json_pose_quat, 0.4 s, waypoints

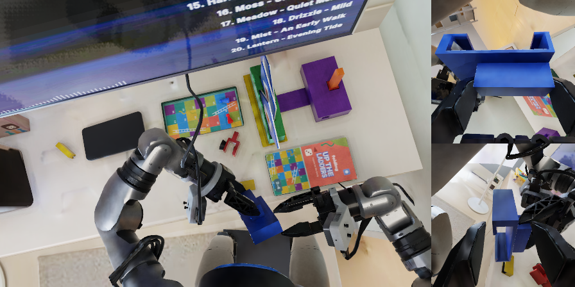R 148 -46 130, -30 94 -13, 77 32 55, 45. L 180 17 95, -43 -74 -52, 46 31 -83, 69. Camera 156 -6 850, 18 12 -98, 3 -99 -12
{"right": {"position": [0.148, -0.046, 0.130], "rotation": [0.396, -0.249, -0.711, -0.526], "gripper": 0.045}, "left": {"position": [0.180, 0.017, 0.095], "rotation": [0.070, -0.330, -0.806, 0.487], "gripper": 0.069}}

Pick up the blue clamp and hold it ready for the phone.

{"right": {"position": [0.139, -0.032, 0.126], "rotation": [0.397, -0.241, -0.717, -0.519], "gripper": 0.041}, "left": {"position": [0.179, 0.017, 0.095], "rotation": [0.070, -0.331, -0.805, 0.487], "gripper": 0.028}}
